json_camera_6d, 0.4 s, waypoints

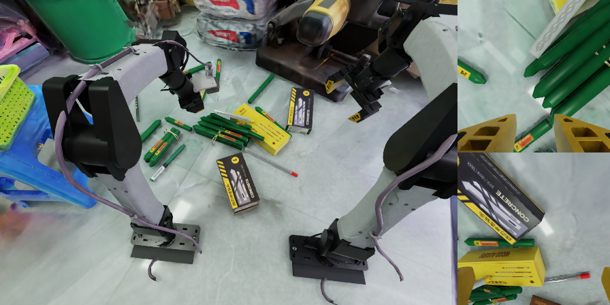R 336 -148 556, -12 32 94, 49 84 -22, 94. L -105 -171 648, 30 22 93, 33 89 -31, 27. Camera 618, -5 -48 -88
{"right": {"position": [0.336, -0.148, 0.556], "rotation": [0.863, -0.438, 0.253, 0.492, 0.842, -0.222], "gripper": 0.094}, "left": {"position": [-0.105, -0.171, 0.648], "rotation": [0.896, -0.399, -0.195, 0.329, 0.891, -0.312], "gripper": 0.027}}

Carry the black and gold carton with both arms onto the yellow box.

{"right": {"position": [0.340, -0.159, 0.576], "rotation": [0.921, -0.290, 0.260, 0.353, 0.903, -0.243], "gripper": 0.094}, "left": {"position": [-0.046, -0.177, 0.648], "rotation": [0.891, -0.316, -0.326, 0.227, 0.931, -0.284], "gripper": 0.021}}
